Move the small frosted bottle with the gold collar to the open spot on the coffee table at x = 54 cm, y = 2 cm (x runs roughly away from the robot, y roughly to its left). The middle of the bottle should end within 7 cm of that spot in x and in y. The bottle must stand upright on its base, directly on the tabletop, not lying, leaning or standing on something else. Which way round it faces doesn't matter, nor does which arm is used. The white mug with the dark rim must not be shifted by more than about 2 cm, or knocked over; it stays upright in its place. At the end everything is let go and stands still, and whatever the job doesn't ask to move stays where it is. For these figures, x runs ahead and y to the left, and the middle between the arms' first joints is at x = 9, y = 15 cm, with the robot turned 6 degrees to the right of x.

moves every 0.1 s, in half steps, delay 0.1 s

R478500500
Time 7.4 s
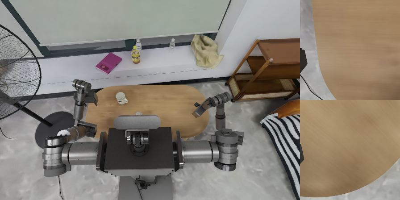C560 R591773385498596529573482566080e625764332 L381783401499600501600501505080e376761344

R452500497499498503500
R425500497
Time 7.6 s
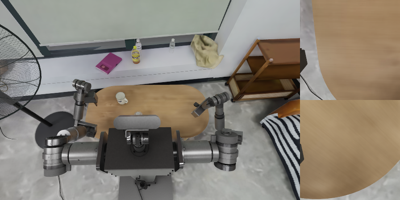C560 R587773385497596529573483566080e621764333 L381783401499600502600501505080e376761344

R406500495498498505500e456496542
R388498495498498505500e448492548
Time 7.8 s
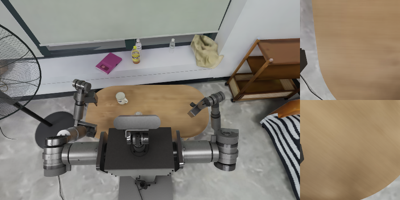C560 R577773385495596528575485565080e616764337 L381783401499600502600501505080e376761344

R386496499499496503500
R378496498498496505500
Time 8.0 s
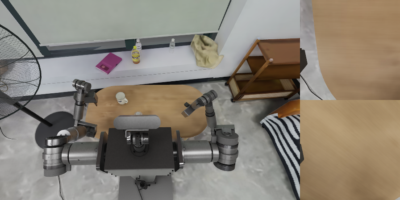C560 R565773385494596528575486565080e609764342 L381783401499600502600501505080e376761344

R377498495499496507500
R376498493499496507500e424490531
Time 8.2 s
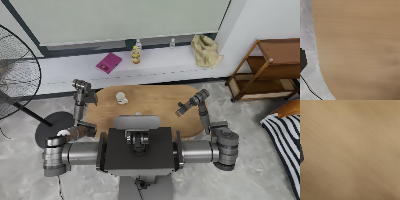C560 R553773385492596527575488565080e600764345 L381783401499600502600501505080e376761344

R377498492498496505500e427486532
R381498495499496503500
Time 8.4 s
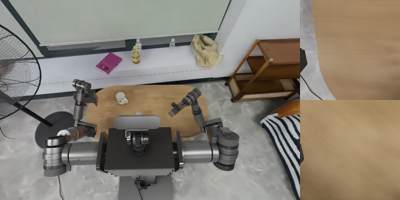C560 R541773385490596526576490565080e592763348 L381783401499600502600501505080e376761344

R378498494498498505500
R377498492498496505500
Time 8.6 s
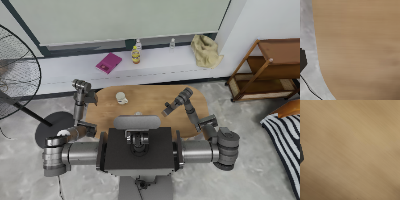C560 R528773385489596526576492564080e583762350 L381783401499600502600501505080e376761344

R379498491498496505500e423482512
R378496489498496505500e426478512
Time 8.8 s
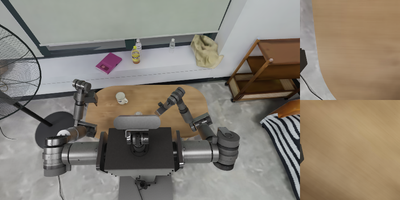C560 R516773385487596526577494564080e574760351 L381783401499600502600501505080e376761344

R382496492498498505500
R381498490498498505500
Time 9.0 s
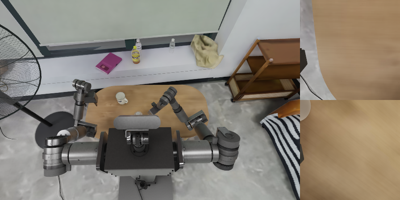C560 R503773385485596525577496564080e566758351 L381783401499600502600501505080e376761344

R380498488498496505500
R394496488497496504500
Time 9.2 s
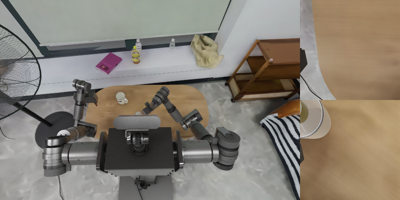C560 R491773384482595525577498564080e558756351 L381783401499600502600501505080e376761344

R410498489497498504500e446472504
R431498492e465476506
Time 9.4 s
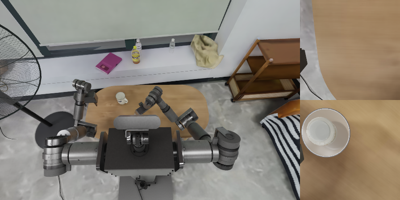C560 R481773384481595524577500563080e553753351 L381783401499600502600501505080e376761344

R451496495
R472498494
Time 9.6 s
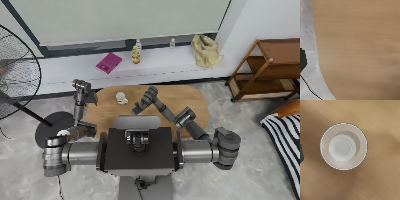C560 R476773384481595524577500564080e549751351 L381783401499600502600501505080e376761344

R492500493
R500500496
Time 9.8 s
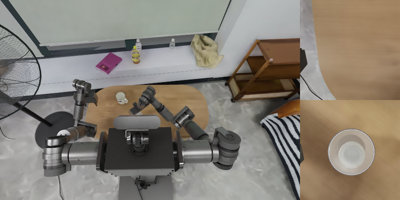C560 R475772384481595524577500564080e548751351 L381783401499600502600501505080e376761344

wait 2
R502514495
R505530493
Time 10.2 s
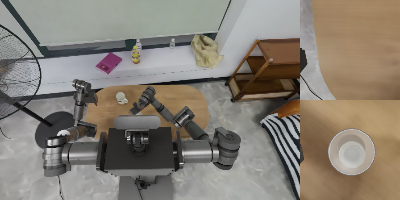C560 R475773383480595524576499565080e549752350 L381783401499600502600501505080e376761344

R505544493
R506554495
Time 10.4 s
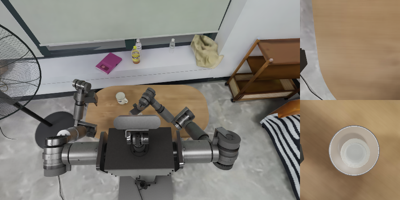C560 R475777382480595524576500565080e550754349 L381783401499600502600501505080e376761344

R504556496e530522494
R503556496e532518497
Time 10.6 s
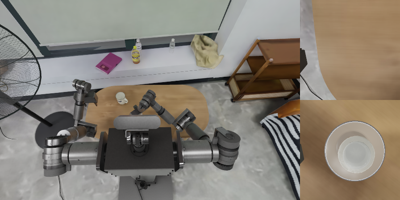C560 R475782382480595524576500565080e552756348 L381783401499600502600501505080e376761344

R506546499
R505540497
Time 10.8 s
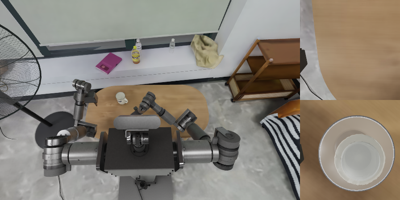C560 R475787382480595524576500565080e555757347 L381783401499600502600501505080e376761344

R502530499
R502524499
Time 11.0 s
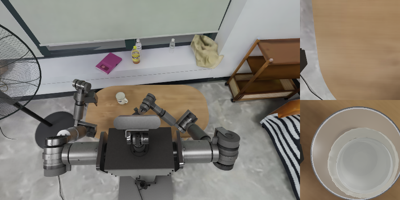C560 R475791382480595524576500565080e556759346 L381783401499600502600501505080e376761344

R501512497498500501495e513500507
R501504497498500501495e510496511
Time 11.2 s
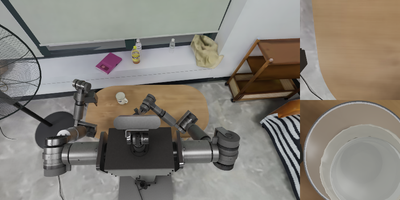C560 R475793382480595523576500565079e557759346 L381783401499600502600501505080e376761344

R502500504502500499489
R500500500500500500489
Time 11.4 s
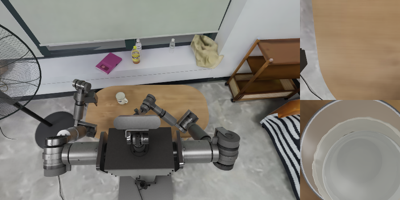C560 R476793382480595523576500565072e558759347 L381783401499600502600501505080e376761344

R499500498500500500489
R500500500500500500489
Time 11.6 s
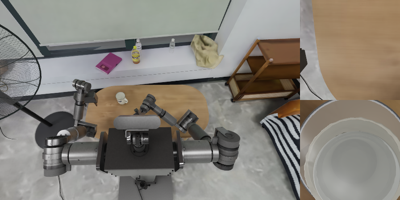C560 R476793382480595523576500564066e558759347 L381783401499600502600501505080e376761344

R500500500500498500489
R500500500500500500495
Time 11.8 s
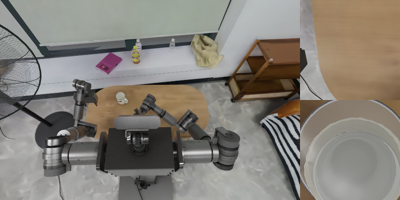C560 R476793382480595523577500564065e558759347 L381783401499600502600501505080e376761344

R502500499500500500495
R499500498500498500495
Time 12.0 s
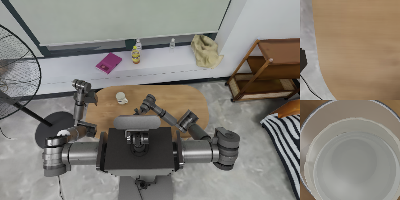C560 R476793382480595523577500564065e558759347 L381783401499600502600501505080e376761344

R499500498500500500505
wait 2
R503480501
R504460503
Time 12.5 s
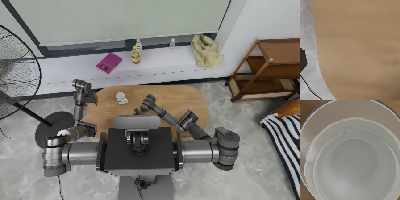C560 R476792382480595523577500564065e558758348 L380783401499600501600501505080e376761344

R520446517
R538440530
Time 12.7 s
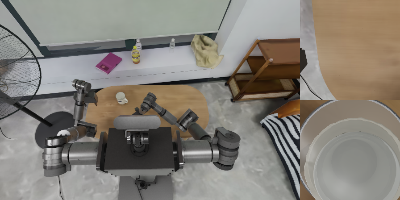C560 R477786383480595523576501564065e558757350 L380783401499600501600501505080e376761344

R558462549
R572488560
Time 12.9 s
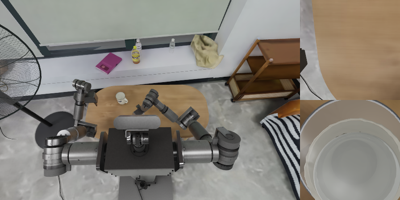C560 R481782386480595523576501565065e560755352 L380783401499600501600501505080e376761344

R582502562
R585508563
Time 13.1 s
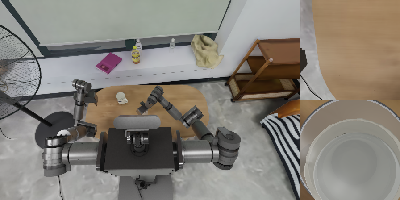C560 R489782392480595523576500565065e566755355 L380783401499600501600501505080e376761344

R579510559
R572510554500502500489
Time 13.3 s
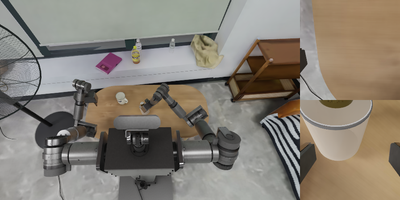C560 R498782398480595523576500565060e573755356 L380783401499600501600501505080e376761344

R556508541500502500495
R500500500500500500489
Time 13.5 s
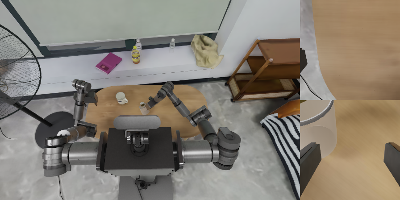C560 R506783404480595523577500564053e579755357 L380783401499600501600501505080e376761344

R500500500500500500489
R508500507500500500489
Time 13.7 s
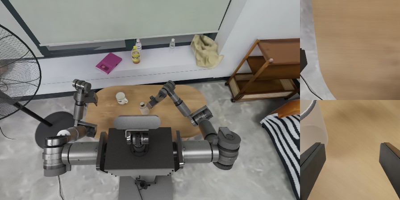C560 R504783403479595523576501565041e580755357 L380783401499600501600501505080e376761344

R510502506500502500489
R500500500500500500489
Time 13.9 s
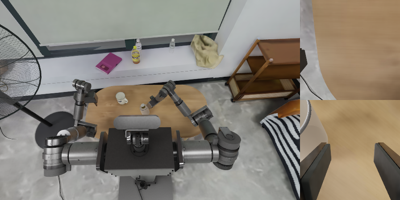C560 R506783404480595523577501564031e580755357 L380783401499600501600501505080e376761344

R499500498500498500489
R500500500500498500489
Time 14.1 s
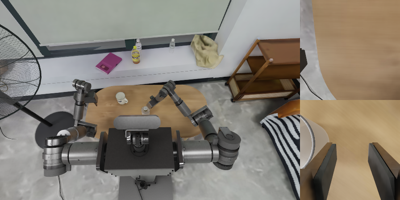C560 R506783404480595523577501564021e580755357 L380783401499600501600501505080e376761344

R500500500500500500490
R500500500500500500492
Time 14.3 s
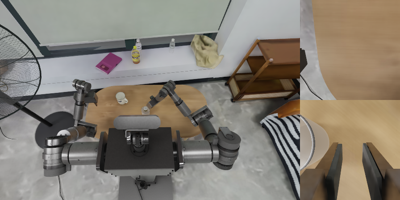C560 R506783404480595523576500565012e580755357 L380783401499600501600501505080e376761344

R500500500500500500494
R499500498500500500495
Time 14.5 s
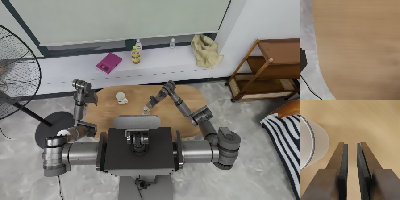C560 R506783404480595523576500565003e580755357 L380783401499600501600501505080e376761344

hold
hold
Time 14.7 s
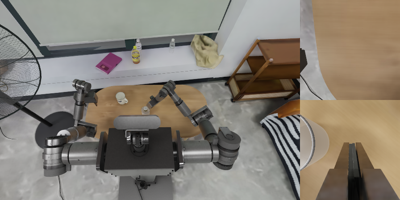C560 R506783404480595524576500565000e580755357 L380783401499600501600501505080e376761344

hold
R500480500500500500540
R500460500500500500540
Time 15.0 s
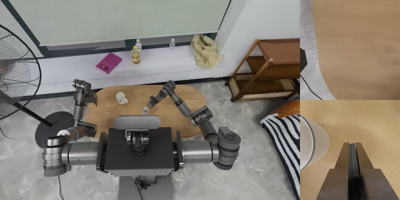C560 R506783404480595524576500565009e580755358 L380783401499600501600501505080e376761344

R482446491500500500540
R463438480500500500540
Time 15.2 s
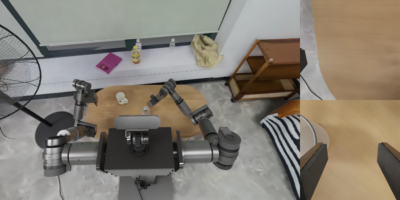C560 R505777404480595523577500564054e577752360 L380783401499600501600501505080e376761344

R443462466503498501527e432492494
R431488456503498501506e428506476
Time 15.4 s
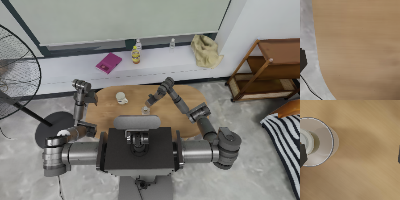C560 R502773402480595524577500564077e573751361 L380783401499600501600501505080e376761344

R438502457
R452502466
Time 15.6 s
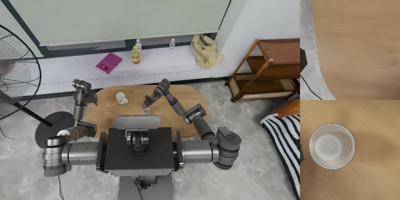C560 R495772397480595524577500564080e566751359 L380783401499600501600501505080e376761344

R476502483
R492500493
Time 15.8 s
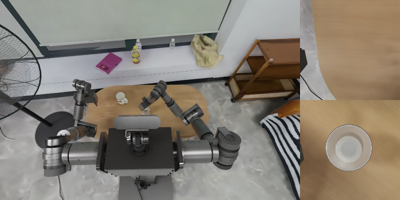C560 R490772394480595524576500565080e563751358 L380783401499600501600501505080e376761344

hold
hold
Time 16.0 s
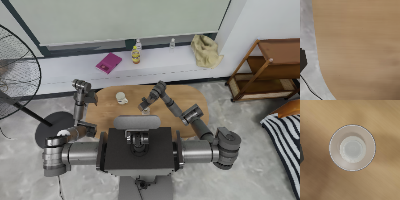C560 R490772394480595524576500565080e563752357 L380783401499600501600501505080e376761344

R500516500
R502532499
R504546498
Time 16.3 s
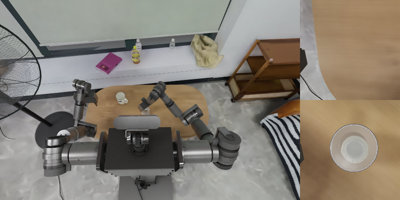C560 R490775394479595524576500565080e563753356 L380783401499600501600501505080e376761344

R504554500
R504556498
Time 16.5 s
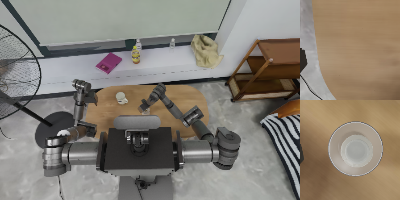C560 R490780394479595524576500565080e565755354 L380783401499600501600501505080e376761344

R504558498
R504550498
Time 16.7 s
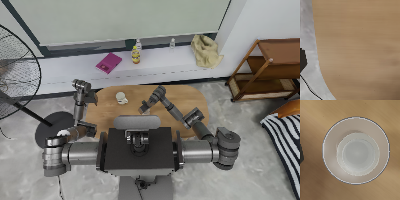C560 R490786394479595524576500565080e567758352 L380783401499600501600501505080e376761344

R504540496
R503530496
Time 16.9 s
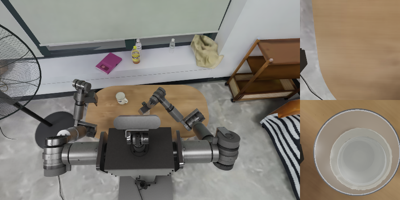C560 R490790394479595524576500565080e568760350 L380783401499600501600501505080e376761344

R502524499
R502512499499500498495
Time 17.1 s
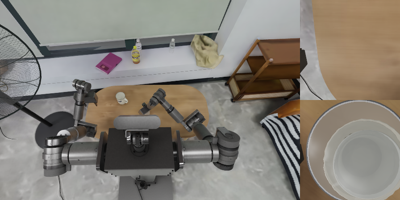C560 R490793394479595524576500565080e568761349 L380783401499600501600501505080e376761344

R502504499499500498495
R500500500500500500489
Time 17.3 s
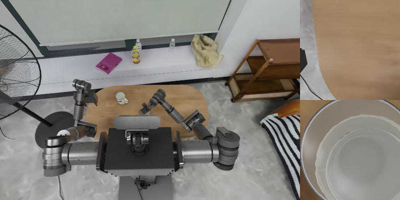C560 R490793394480595524577500564076e569761349 L380783401499600501600501505080e376761344

R500500500500500500489
R500500500500500500489
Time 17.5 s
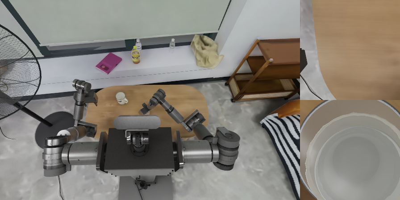C560 R490793394480595524577500564068e569761349 L380783401499600501600501505080e376761344

R500500500500500500489
R500500500500500500489
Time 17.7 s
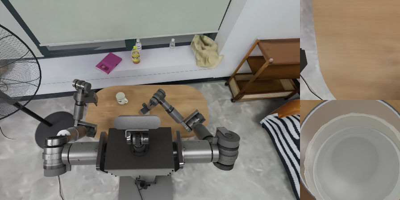C560 R490793394480595524577500564065e569761349 L380783401499600501600501505080e376761344

R500500500500500500495
R500502500500500500495
